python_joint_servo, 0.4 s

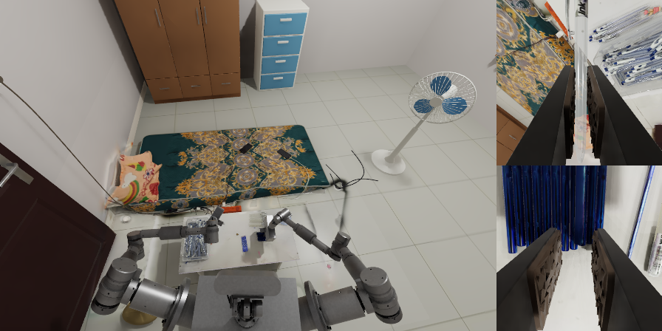R joints 142 -96 -136 -40 54 59 -58, 464 -119 27, 8 16 -98, 99 11 10, 18. L joints 47 84 -32 -105 -18 98 35, 439 205 306, 46 12 -88, -80 49 -35, 7. Camera -87 4 1498, 62 1 -79, 3 -100 1
right.servo_j([2.476, -1.677, -2.371, -0.693, 0.948, 1.026, -1.006])
right.gripper.move(0.018)
left.servo_j([0.828, 1.464, -0.550, -1.839, -0.314, 1.719, 0.610])
left.gripper.move(0.007)

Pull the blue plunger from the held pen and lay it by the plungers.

right.servo_j([2.474, -1.662, -2.370, -0.727, 0.944, 1.046, -0.989])
left.servo_j([0.822, 1.482, -0.549, -1.824, -0.323, 1.723, 0.605])
left.gripper.move(0.004)
